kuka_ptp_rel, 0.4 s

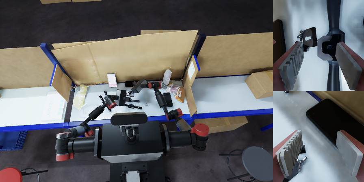R joints 146 -102 -101 -40 25 60 -36, 605 -19 68, 47 49 -74, 73 -68 1, 41. L joints -112 -93 143 -94 -13 71 52, 486 39 63, 38 -49 -79, -83 19 -52, 38. Camera -181 -31 1321, 50 -1 -86, -6 -100 -2

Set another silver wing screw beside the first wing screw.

R: PTP_REL {A1 0.78, A2 -5.47, A3 -3.47, A4 -4.53, A5 -16.72, A6 12.01, A7 24.43}
R: GRIP(39.7)
L: PTP_REL {A1 -3.12, A2 5.03, A3 -5.14, A4 0.79, A5 -8.06, A6 -1.19, A7 5.85}
L: GRIP(37.3)
